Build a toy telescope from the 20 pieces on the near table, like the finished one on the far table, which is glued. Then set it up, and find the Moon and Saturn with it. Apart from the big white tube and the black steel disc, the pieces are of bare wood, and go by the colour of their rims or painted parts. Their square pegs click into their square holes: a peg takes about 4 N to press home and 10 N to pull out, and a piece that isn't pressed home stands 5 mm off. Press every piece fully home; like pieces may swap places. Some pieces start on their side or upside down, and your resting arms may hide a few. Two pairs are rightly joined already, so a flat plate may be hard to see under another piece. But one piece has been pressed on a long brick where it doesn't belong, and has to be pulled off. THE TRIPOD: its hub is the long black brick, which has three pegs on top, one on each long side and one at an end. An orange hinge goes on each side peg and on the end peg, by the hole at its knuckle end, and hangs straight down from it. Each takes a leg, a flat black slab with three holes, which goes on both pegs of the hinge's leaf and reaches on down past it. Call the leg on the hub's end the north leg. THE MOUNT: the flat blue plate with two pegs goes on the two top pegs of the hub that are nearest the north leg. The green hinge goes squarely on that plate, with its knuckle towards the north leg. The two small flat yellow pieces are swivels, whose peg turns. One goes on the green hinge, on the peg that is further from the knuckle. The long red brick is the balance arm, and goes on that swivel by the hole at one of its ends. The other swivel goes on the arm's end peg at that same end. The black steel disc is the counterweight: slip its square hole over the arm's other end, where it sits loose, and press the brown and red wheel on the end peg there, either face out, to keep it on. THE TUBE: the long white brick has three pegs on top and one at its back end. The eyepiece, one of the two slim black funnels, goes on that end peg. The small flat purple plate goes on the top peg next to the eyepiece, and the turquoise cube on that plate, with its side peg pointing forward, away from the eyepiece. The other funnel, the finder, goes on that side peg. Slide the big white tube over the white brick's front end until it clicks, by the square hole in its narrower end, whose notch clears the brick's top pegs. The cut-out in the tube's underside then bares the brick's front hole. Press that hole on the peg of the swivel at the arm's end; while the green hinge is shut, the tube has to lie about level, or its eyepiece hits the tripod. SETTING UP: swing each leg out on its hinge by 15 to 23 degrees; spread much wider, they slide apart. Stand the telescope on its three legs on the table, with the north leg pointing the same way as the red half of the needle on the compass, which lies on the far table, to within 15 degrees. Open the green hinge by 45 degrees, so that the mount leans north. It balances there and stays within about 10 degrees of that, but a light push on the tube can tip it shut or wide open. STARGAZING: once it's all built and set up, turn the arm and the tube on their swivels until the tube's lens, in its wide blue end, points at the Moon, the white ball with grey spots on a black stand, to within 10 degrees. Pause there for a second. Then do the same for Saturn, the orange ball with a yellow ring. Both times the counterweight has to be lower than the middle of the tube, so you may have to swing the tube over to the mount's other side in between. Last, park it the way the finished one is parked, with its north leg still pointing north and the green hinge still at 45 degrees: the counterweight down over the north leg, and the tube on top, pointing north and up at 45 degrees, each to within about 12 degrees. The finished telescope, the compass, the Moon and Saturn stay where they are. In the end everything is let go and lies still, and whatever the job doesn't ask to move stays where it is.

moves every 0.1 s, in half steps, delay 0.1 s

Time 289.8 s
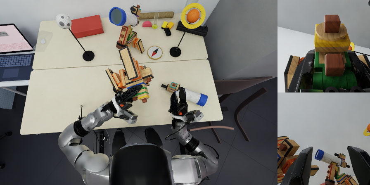C574 R534610287487437576575544549048e568640219 L501597285581462546538592510031e428628241

L504496492
L502498494
hold
hold
hold
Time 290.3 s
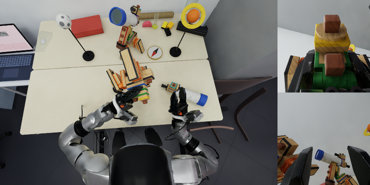C574 R534610287487437576575544549048e568640219 L501597284581461544539592510031e428629241

hold
L498500506492500494490
L495500510485500487490
L493500514479500483490
L493498514477500481490
L493500514477500481490
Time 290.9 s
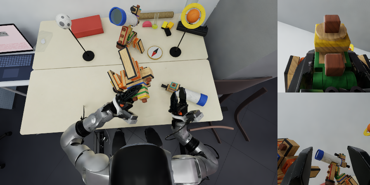C574 R534610287487437576575544549048e568640219 L501597285578459547545589502031e429630241

L493504516475500481490
L493506516475500483490
L493506516475500483490
L495508514477498483490
L495512514475498483490
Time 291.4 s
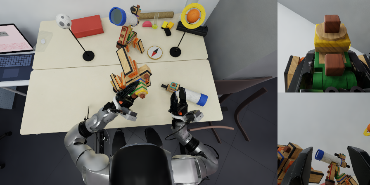C574 R534610287487437576575544549048e568640219 L499598288572458555557581487031e431633241

L497514514475500485490
L497514514475500485490
L497516514475500485490
L499518512475500487490
L499520510475500487490
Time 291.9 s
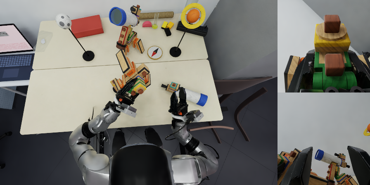C574 R534610287487437576575544549048e568640219 L498601292565461565567569474031e433637240

L501520510475500487490
L504524508475500489490
L504526506475500489490
L504528506473500490490
L506528504473502488490
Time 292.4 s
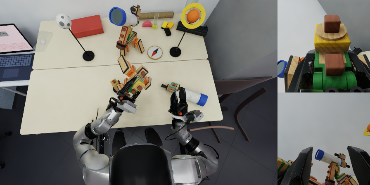C574 R534610287487437576575544549048e568640219 L497606295560468573574556463031e436640240

L506530502473502490490
L508532500473502490490
L510532499474502493490
L512534497472502492490
L512536495472502494490
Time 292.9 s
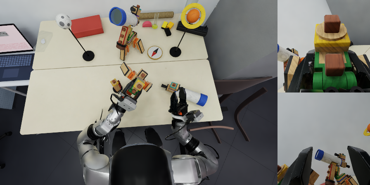C574 R534610287487437576575544549048e568640219 L498613296557480580578541454031e439643239

L512536493472504494490
L515538491472504494490
L515538489472504494490
L517536487474506495490e504502500
L517534485476506497490e502500500
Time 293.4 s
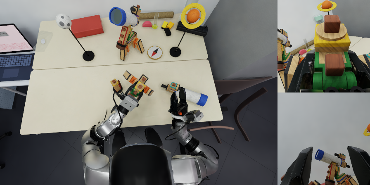C574 R534610287487437576575544549048e568640219 L499622296556495583581527447031e442646239

L519536483476506497490
L523536479474508496490
L524544473470510498490
L526552467464510498490
L526558465464510498490
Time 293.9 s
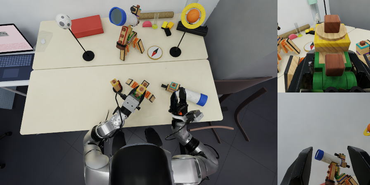C574 R534610287487437576575544549048e568640219 L501630294556510582581515443031e443647238

L526556463468510498490
L520540473480510501490e498502494
L519532479486510499490e490498493
L519532483490508499490
L521530483492508496490
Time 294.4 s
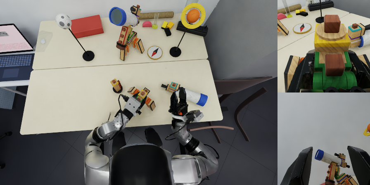C574 R534610287487437576575544549048e568640219 L502640290558525578579505439031e445649236

L517526485494508498490
L513518491498506498490
L513514491498506498490
L515516489
L513516489
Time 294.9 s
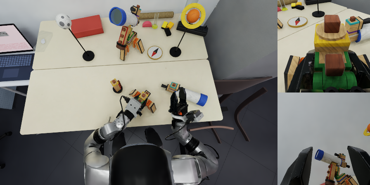C574 R534610287487437576575544549048e568640219 L503645289559528576579501439031e444649233

L513514491
L513510491
L513504491500506498490
L513502491500506498490e494496502
L513500491
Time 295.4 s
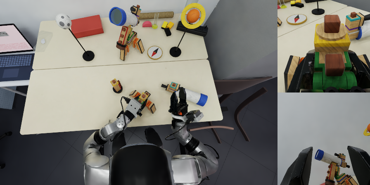C574 R534610287487437576575544549048e568640219 L504648288559528576579502439031e443649232

L513500491498506496490
L515500489498506496490
L515500489498506496490
L511500491
L506500494
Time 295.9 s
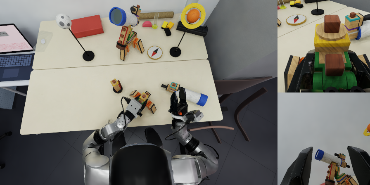C574 R534610287487437576575544549048e568640219 L504648288559528576578501438031e442649232

L504500496
hold
hold
hold
hold
L500498500500500500517
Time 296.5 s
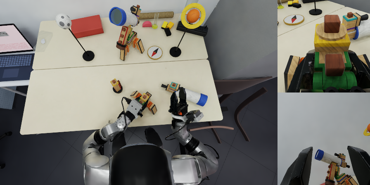C574 R534610287487437576575544549048e568640219 L505648287560528575578501437031e443649232

L500498500500500500517
L500502500500500502512
L498506500
L498506500
L498504500
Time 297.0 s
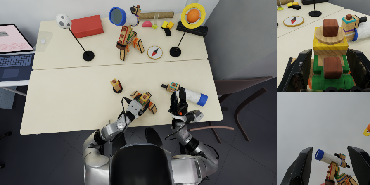C574 R534610287487437576575544549048e568640219 L505647287561526575578500437047e443649232

hold
R492496492506496496500 L498498500
R485492485513492491500 L498492498
R468484470527484482500 L496484496
R452478457538480472500 L494478494
